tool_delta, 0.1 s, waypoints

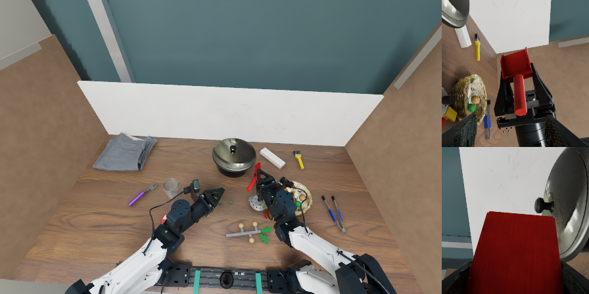R 178 647 422, -27 7 96, 14 99 -3, 55. L 12 635 331, 74 7 67, 20 -97 -12, 46. Camera 882, 2 74 67, 100 -2 0

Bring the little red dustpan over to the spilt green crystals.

R494507494502508515488 L476497527500512482501
